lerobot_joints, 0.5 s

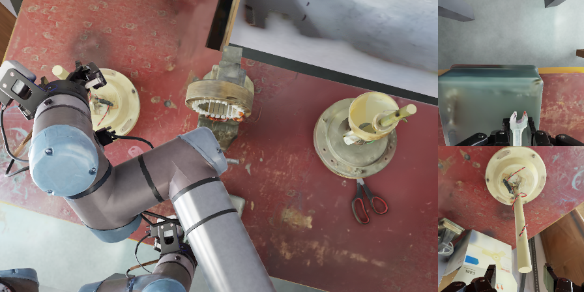R joints 122 -71 84 -146 -89 1, 582 229 366, 58 39 -72, -54 84 2, 61. L joints 15 -93 138 -143 -74 -64, 301 -14 77, 31 -5 -95, 16 99 1, 24. Camera 374 -78 1058, 16 2 -99, 11 -99 0
{"right_j1.pos": 122.3, "right_j2.pos": -71.2, "right_j3.pos": 83.6, "right_j4.pos": -146.4, "right_j5.pos": -88.7, "right_j6.pos": 1.3, "right_grip.pos": 70, "left_j1.pos": 14.9, "left_j2.pos": -92.9, "left_j3.pos": 138.3, "left_j4.pos": -142.6, "left_j5.pos": -73.8, "left_j6.pos": -63.8, "left_grip.pos": 27}

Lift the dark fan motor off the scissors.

{"right_j1.pos": 115.7, "right_j2.pos": -83.1, "right_j3.pos": 98.9, "right_j4.pos": -146.0, "right_j5.pos": -85.0, "right_j6.pos": -2.5, "right_grip.pos": 44, "left_j1.pos": 14.9, "left_j2.pos": -94.9, "left_j3.pos": 137.2, "left_j4.pos": -139.4, "left_j5.pos": -73.8, "left_j6.pos": -63.8, "left_grip.pos": 42}
